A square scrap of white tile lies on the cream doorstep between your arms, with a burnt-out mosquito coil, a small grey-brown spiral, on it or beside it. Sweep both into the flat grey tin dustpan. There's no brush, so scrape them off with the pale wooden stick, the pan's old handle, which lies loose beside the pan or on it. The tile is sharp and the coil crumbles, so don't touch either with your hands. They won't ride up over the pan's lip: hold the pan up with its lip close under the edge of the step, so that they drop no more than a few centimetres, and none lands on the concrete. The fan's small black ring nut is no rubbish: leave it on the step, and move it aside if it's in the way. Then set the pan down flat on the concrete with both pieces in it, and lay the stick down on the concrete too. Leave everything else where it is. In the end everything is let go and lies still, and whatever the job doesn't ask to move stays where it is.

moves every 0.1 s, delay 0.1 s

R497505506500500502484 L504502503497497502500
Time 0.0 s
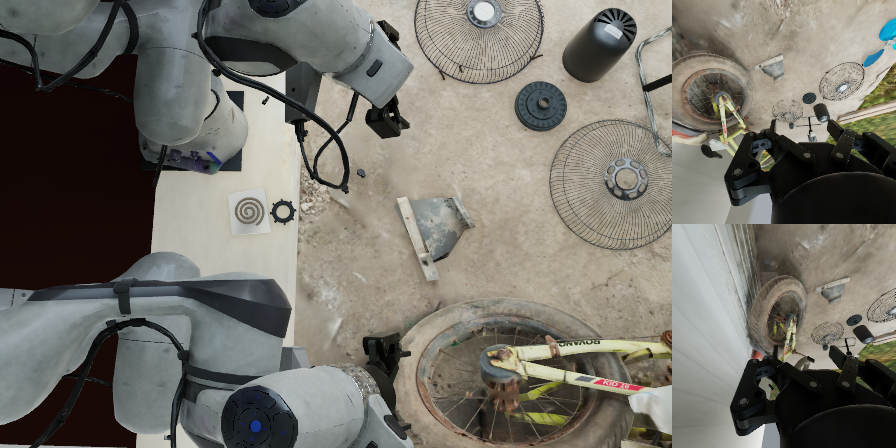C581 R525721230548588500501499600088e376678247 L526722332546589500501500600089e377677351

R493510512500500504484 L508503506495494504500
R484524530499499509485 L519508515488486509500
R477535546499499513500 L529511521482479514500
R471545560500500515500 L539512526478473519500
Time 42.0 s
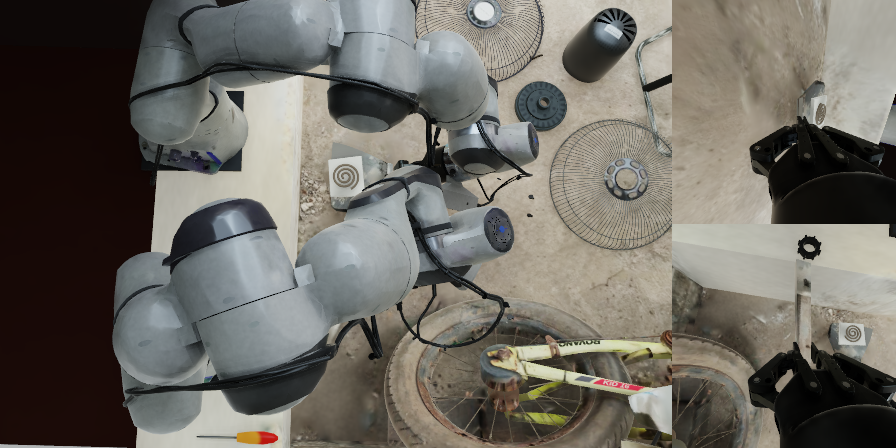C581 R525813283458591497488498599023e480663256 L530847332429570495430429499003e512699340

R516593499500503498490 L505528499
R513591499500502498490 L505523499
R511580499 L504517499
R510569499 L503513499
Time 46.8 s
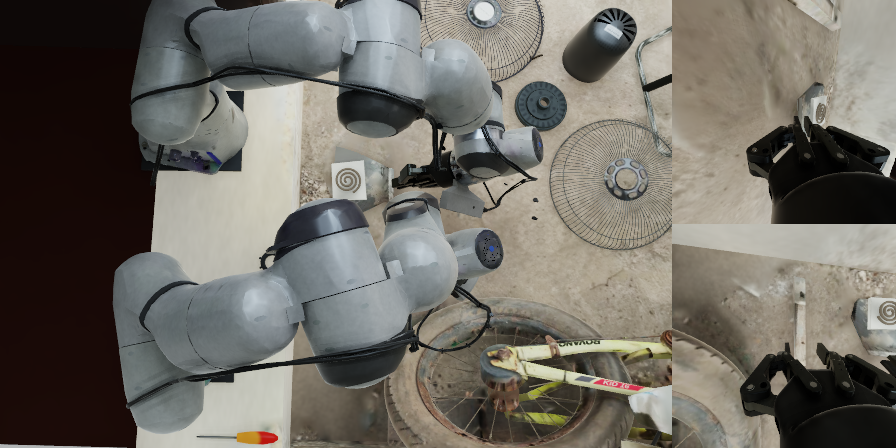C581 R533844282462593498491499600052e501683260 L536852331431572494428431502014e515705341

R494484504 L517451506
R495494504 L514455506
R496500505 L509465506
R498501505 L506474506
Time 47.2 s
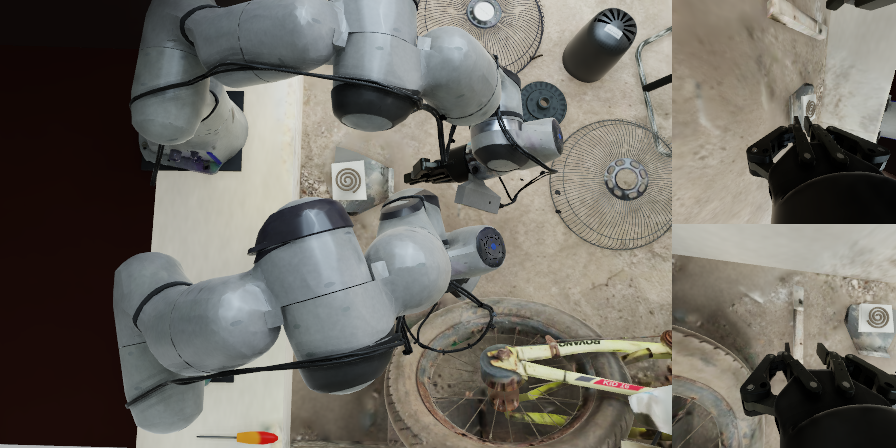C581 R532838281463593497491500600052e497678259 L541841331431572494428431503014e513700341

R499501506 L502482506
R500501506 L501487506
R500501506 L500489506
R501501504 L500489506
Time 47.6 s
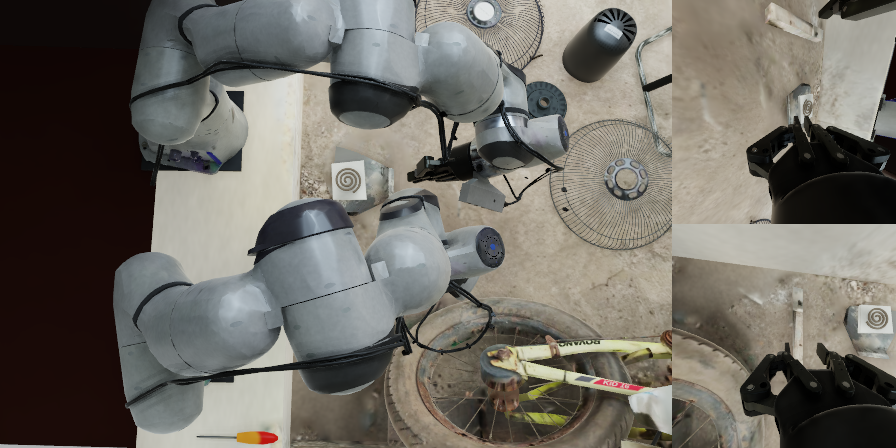C581 R531838281462592498492499600052e497678259 L542838331431572493428431503014e512698341

R502501503 L500489506
R503501502 L500489506
R503502501 L501490505
R502502501 L502492503
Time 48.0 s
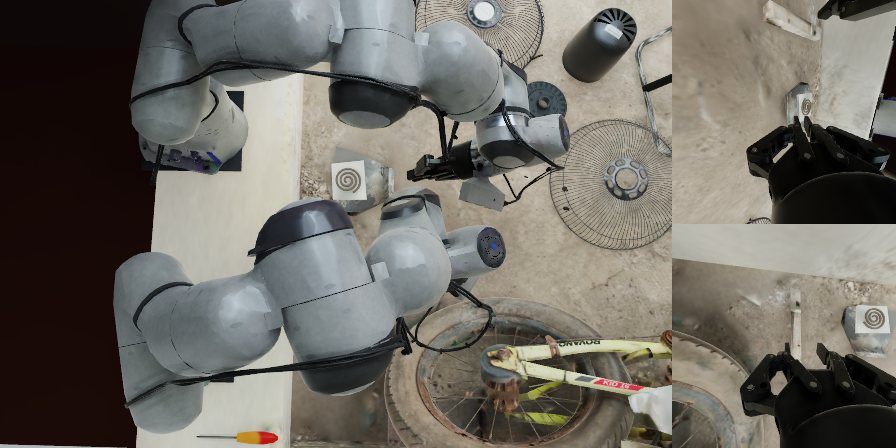C581 R531838282461592499493498600052e497678259 L542837332430571494428430503014e512698341

R501503500 L501495501
R500503500 L500498500
R500503500
R500503500 L499501499
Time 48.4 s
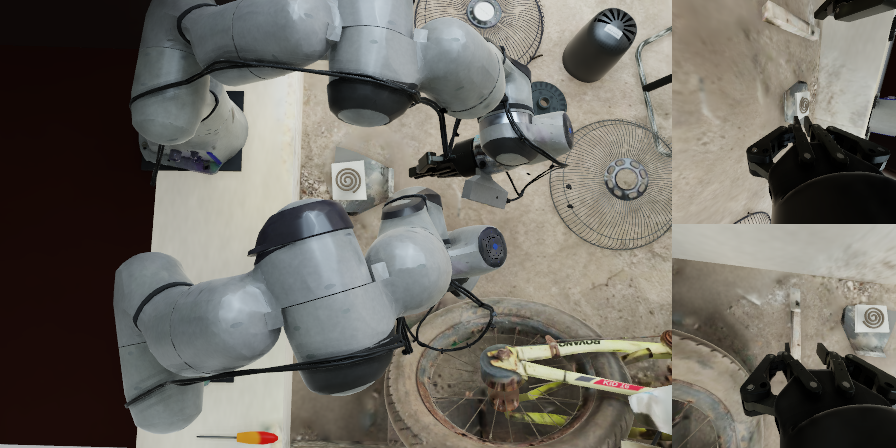C581 R531838282461592499493498600052e497678259 L543835333430571495429430501014e512697342

R500503500 L499502499
R501502500 L499502499
L499502499
L499502499
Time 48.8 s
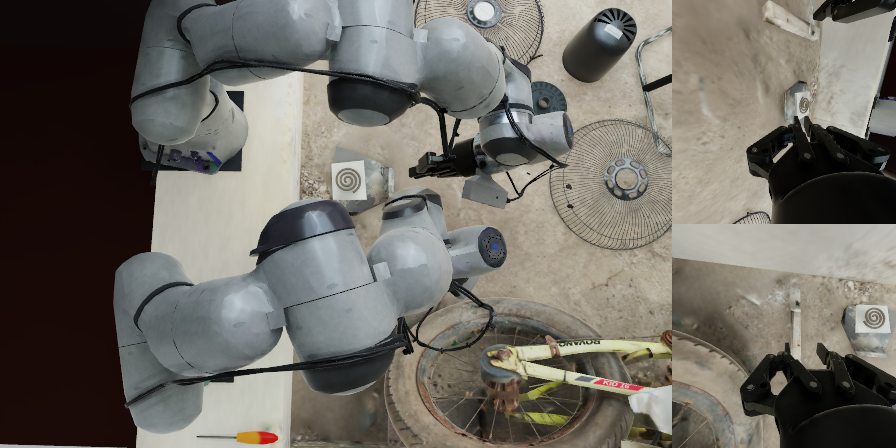C581 R531838282461592499493498600052e498678259 L543835333430571495429430501014e512697342

L499502499
L499502499
L499502499
hold
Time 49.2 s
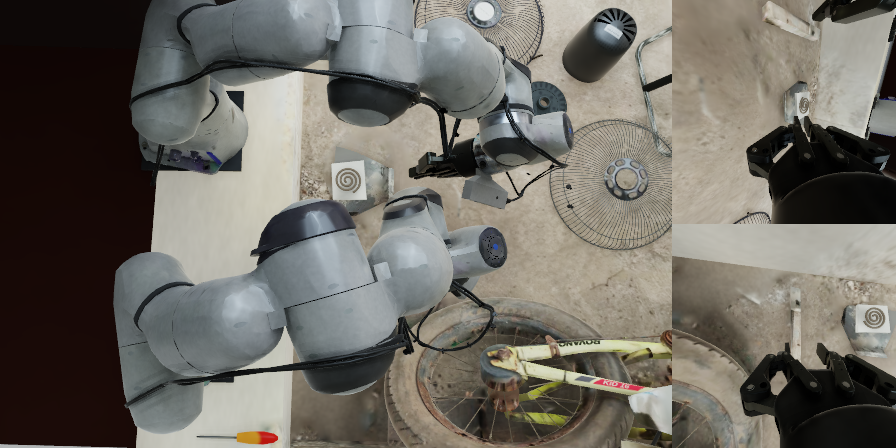C581 R531838282461592499492498600052e498679259 L543835332430571495429430501014e512697342

hold
hold
hold
hold
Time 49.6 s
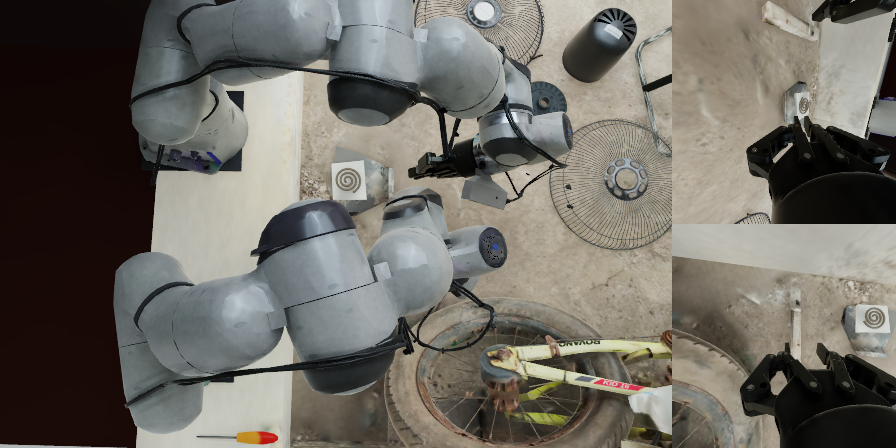C581 R531838282461592499492498600052e498679259 L543835332430571494429430501014e512697342

hold
hold
hold
hold
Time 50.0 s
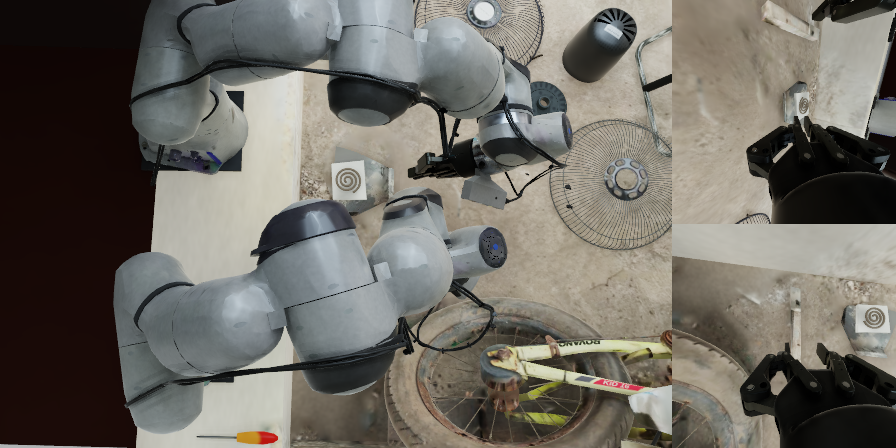C581 R531838282461592499492498600052e498679259 L542835332430571494429430501014e512697342

hold
hold
hold
hold
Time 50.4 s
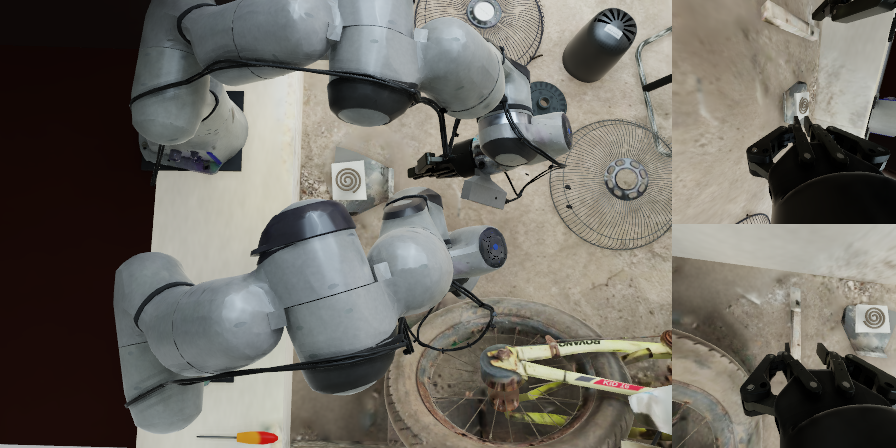C581 R531838282461592499492498600052e498679259 L542835332430571494429430501014e512697342

done
